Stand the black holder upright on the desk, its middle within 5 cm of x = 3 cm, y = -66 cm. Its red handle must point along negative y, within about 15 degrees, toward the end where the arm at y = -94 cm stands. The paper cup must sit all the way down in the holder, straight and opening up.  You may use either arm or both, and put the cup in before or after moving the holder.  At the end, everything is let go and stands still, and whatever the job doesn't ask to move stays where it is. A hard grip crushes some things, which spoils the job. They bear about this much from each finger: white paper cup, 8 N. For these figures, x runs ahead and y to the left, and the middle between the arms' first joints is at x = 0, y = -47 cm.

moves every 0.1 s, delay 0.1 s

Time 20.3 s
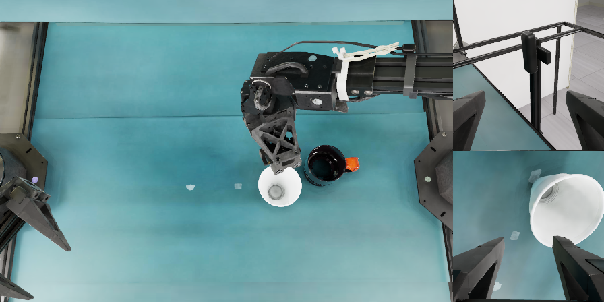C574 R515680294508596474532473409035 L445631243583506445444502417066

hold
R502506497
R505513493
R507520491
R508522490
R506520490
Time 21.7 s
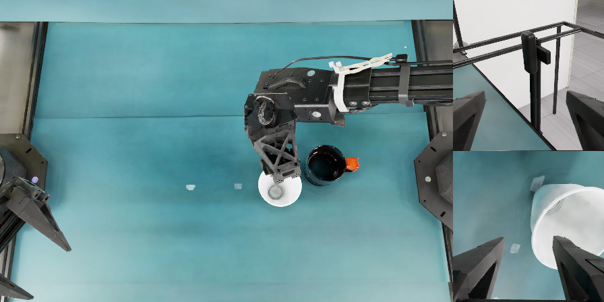C574 R516689292506596474531473409035 L445631243583506445444502417066

R502502498500500499470
R502501500500500499483
hold
hold
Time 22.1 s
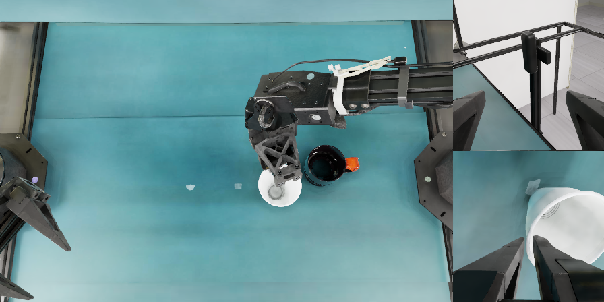C574 R516689291507596474531473409002 L445631243583506445444502417066

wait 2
R500498501
R500495500
R499485501
R498476500501500501500
R497459501502501503500
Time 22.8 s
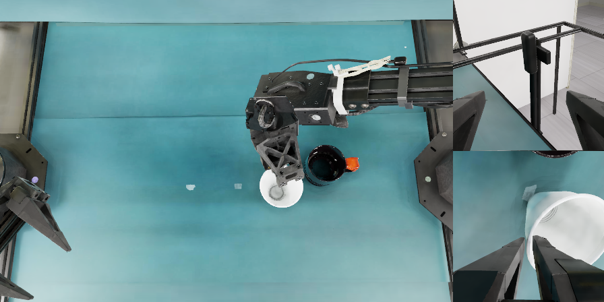C574 R518688291511596473531471409002 L445631243583506445444502417066

R496447501502501504500
R500443503502500504500
R505444506502500503500
R517461512502500503500
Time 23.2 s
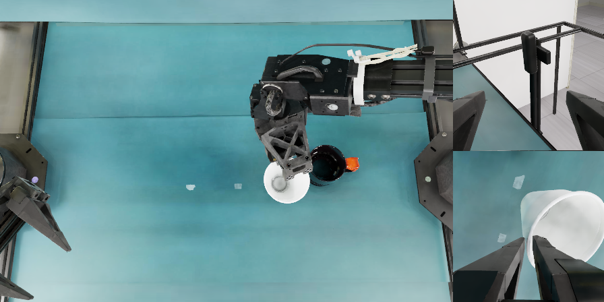C574 R520672291510596475532473409002 L445631243583506445444502417066

R526478517502501503500
R526490518501502503500
R526495518
R525498515501500502500
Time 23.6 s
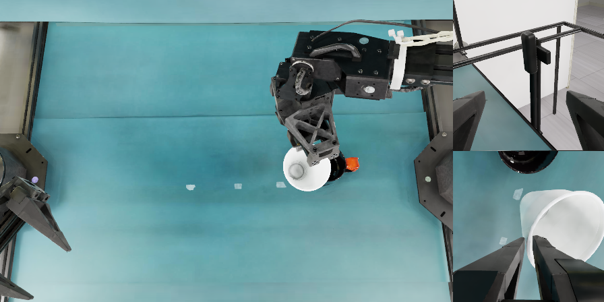C574 R528667296508597476532475409002 L445631243583506445444502417066

R522498514
R519498512
R513498510
R510500508501501501500
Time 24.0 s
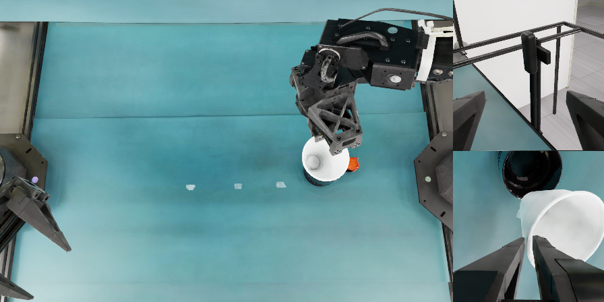C574 R535666299507597477532476409002 L445631243583506445444502417066

R508502507
R507503507
R507503506
R506503506502501501500
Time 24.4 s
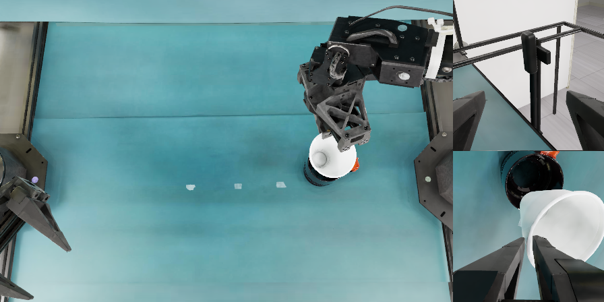C574 R538667301507597477532476408002 L445631243583506445444502417066

R506502506
R505502506
R503501505
R500500504
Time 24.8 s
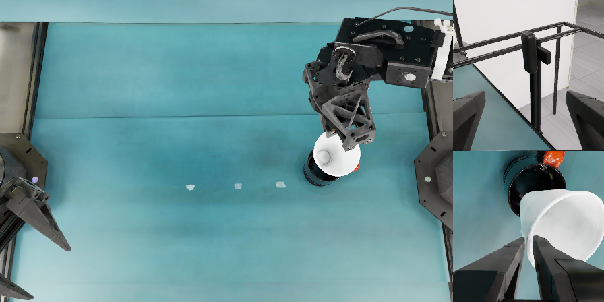C574 R540669302507597478532477408002 L445631243583506445444502417066

R500499503
R500499503
R500499503
R499499503
R499499503
R499499501
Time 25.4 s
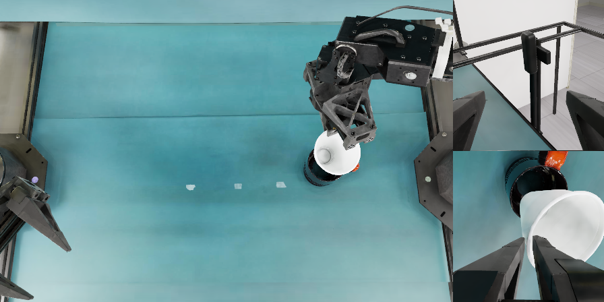C574 R540669302507597478532477408002 L445631243583506445444502417066

hold
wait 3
R500506499498500499500
R501512499496500498500
R503518498494500497500
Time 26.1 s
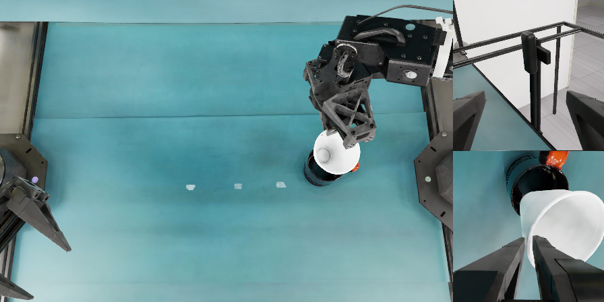C574 R540670302506597477532476408002 L445631243583506445444502417066

R503521498494501496500
R503522498493501496500
R502522498493500496500
R502521498495500497500
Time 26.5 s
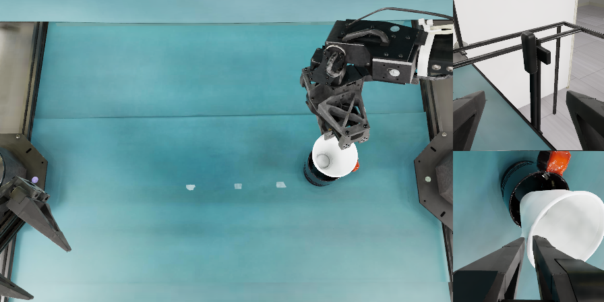C574 R540676302510595470531469410002 L445631243583506445444502417066

R501518498498501498500
R501515498
R502513499
R502512498
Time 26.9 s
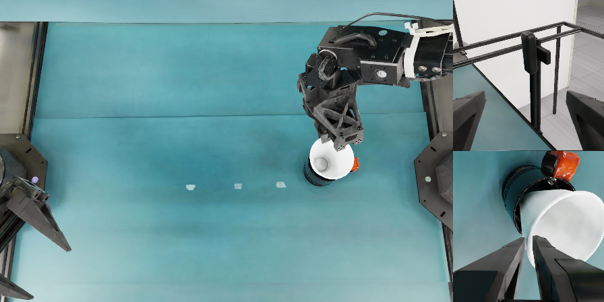C574 R540680302510595469531468410002 L445631243583506445444502417066

R502512498
R502509498
R502509498
R502510498
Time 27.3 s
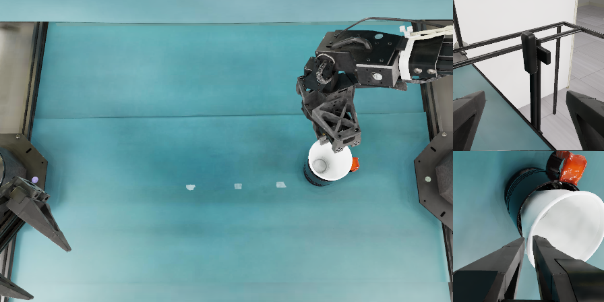C574 R540683302510595469531468410002 L445631243583506445444502417066

R502508497
R502506497
R502504498
R502504498
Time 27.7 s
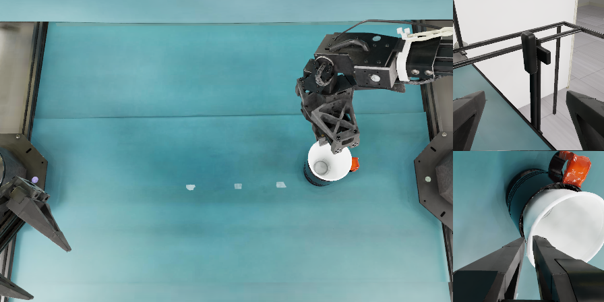C574 R540684302510595469531468410002 L445631243583506445444502417066

R503504498
R503503497
R501502498
hold
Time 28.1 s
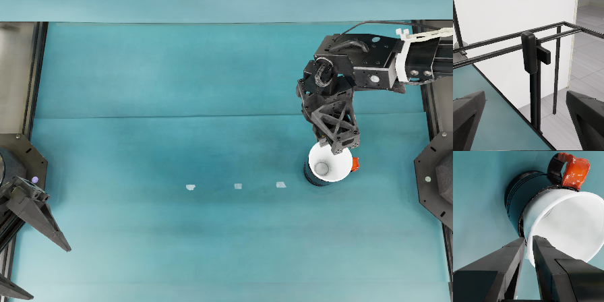C574 R541685302511594469530467411002 L445631243583506445444502417066

hold
hold
hold
R500500500500500500522
R501500500500500500522
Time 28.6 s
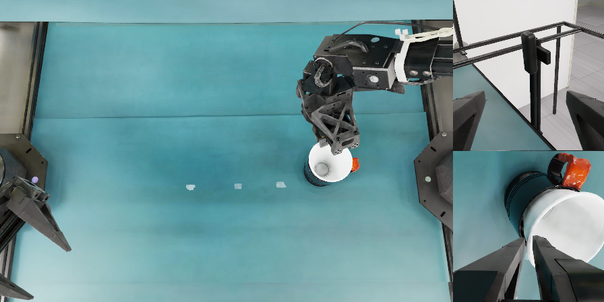C574 R541685302511594469530467411006 L445631243583506445444502417066

R500500500500500500513
hold
hold
hold
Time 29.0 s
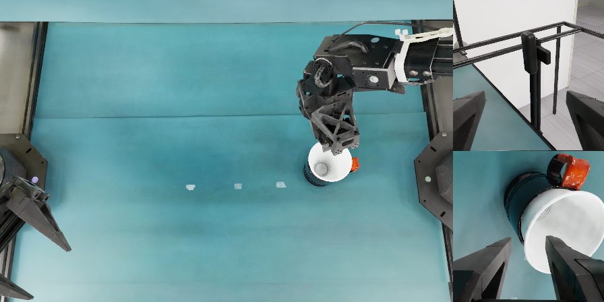C574 R541685301511594468530467411023 L445631243583506445444502417066

hold
R499493503
R498486505
R495475509500500500506
R493465514500500501506
R492461516501501502539
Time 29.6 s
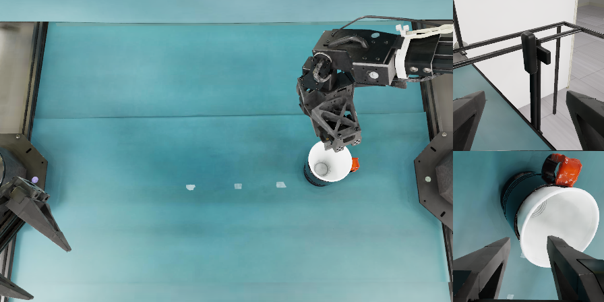C574 R541680302513593467530464412029 L445631243583506445444502417066

R493461516502501502537
R494469513502501502522
R495477510501501502505
R496485507
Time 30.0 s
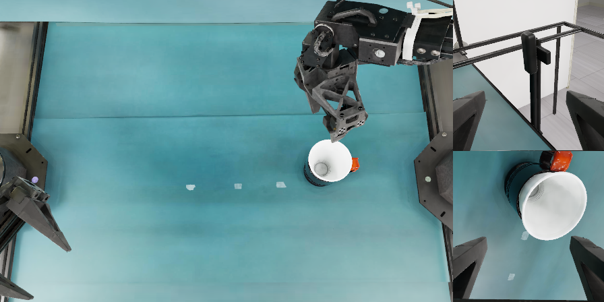C574 R539671306513594467531465412064 L445631243583506445444502417066

R497490506
R497493504
R498494504
R498493504
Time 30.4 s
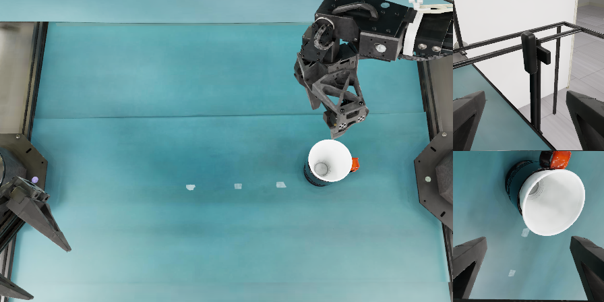C574 R539669307513594467531465412064 L445631243583506445444502417066

R498495503
R499498502
hold
hold
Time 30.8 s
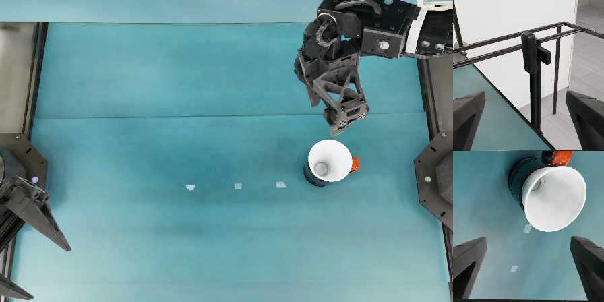C574 R539668307511594468530466411064 L445631243583506445444502417066

hold
hold
hold
hold
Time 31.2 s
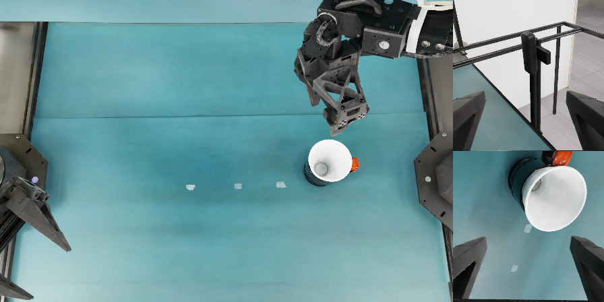C574 R539668307511594468530466411064 L445631243583506445444502417066

hold
hold
hold
hold
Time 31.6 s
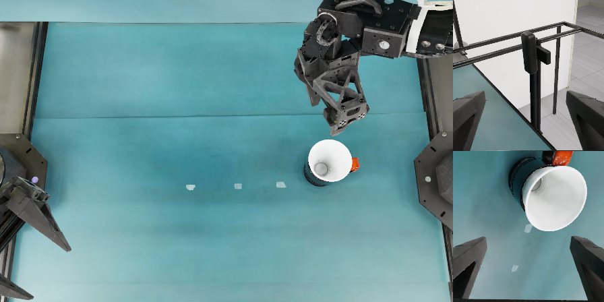C574 R538668307511594468530466411064 L445631243583506445444502417066

hold
hold
hold
hold
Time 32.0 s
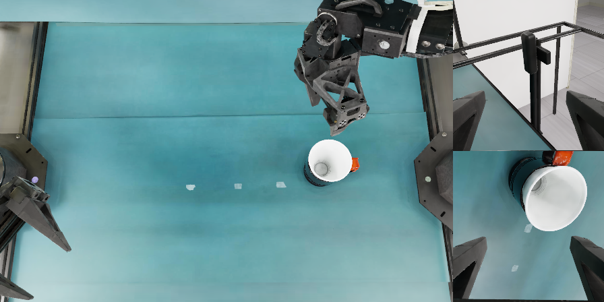C574 R538668307511594468530466411064 L445631243583506445444502417066

done
